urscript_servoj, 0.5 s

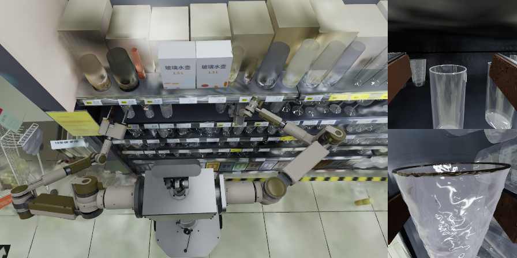R joints -2 35 -106 61 67 -27, 568 -345 38, 56 1 -83, 83 -12 55, 76. L joints 43 12 -115 85 54 -151, 528 363 162, 92 -30 25, -31 -95 -1, 84. Camera -161 -48 1230, 46 -2 -89, -4 -100 0
servoj([-0.0426, 0.6053, -1.8464, 1.0619, 1.1762, -0.4742]) # right
rq_move(26) # right
servoj([0.7543, 0.2134, -2.0051, 1.4895, 0.9504, -2.6307]) # left
rq_move(0) # left

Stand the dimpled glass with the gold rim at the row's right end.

servoj([-0.0461, 0.6104, -1.9630, 0.9062, 1.2422, -0.2393]) # right
rq_move(59) # right
servoj([0.7524, 0.2143, -2.0038, 1.4818, 0.9448, -2.6284]) # left
